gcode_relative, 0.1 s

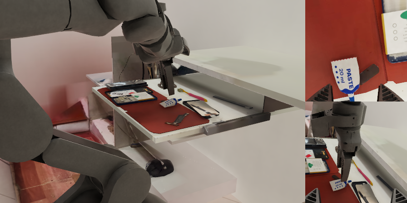R 383 -210 224, 67 62 -40, 74 -59 32, 93. L 535 -20 65, 19 -5 -98, 35 94 2, 60. Camera -140 -875 389, 55 77 -33, 82 -58 0

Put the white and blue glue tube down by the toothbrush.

T1 G91 G1 X0.0 Y0.0 Z0.0 A0.0 B0.0 C0.0 S94.9
T2 G91 G1 X2.3 Y-1.9 Z0.1 A-0.2 B-0.1 C1.6 S60.3
